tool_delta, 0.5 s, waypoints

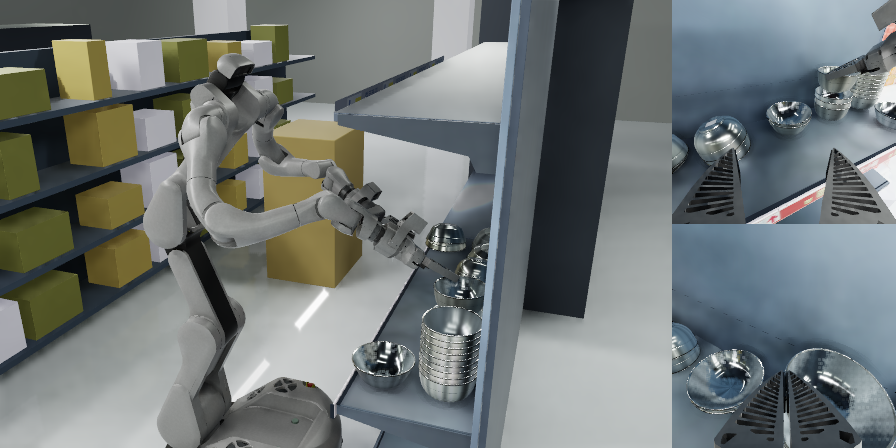R 320 705 1510, 85 53 0, 11 -18 -98, 3. L 207 728 1835, 64 43 -64, -70 0 -71, 119. Base. Camera 898, 0 34 94, 100 0 0

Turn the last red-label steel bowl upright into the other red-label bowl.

R465494519499501499497 L500500500500500500501 B500500500
